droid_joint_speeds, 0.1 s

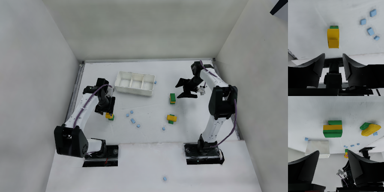R joints 3 109 87 -67 -21 94, 357 -196 118, -1 35 -93, -100 2 2, 81. L joints -10 75 61 -66 -1 -2, 209 271 132, 17 -1 -98, -13 -99 -1, 52. Camera -172 40 961, 51 0 -86, -2 -100 -1

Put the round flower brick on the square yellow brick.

[0.00, 0.00, 0.00, 0.00, 0.00, 0.00, 0.14, 0.03, 0.01, 0.00, 0.00, 0.00, 0.03, 0.45]
